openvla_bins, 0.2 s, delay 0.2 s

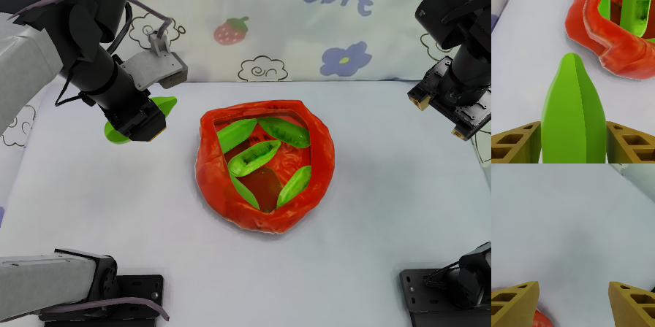R 324 -79 564, 22 31 92, 62 69 -38, 55. L -163 -78 550, 17 25 95, 62 72 -30, 47. Camera 644, 3 -46 -89

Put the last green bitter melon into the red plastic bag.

128 128 128 128 127 128 148 139 130 127 128 129 126 98
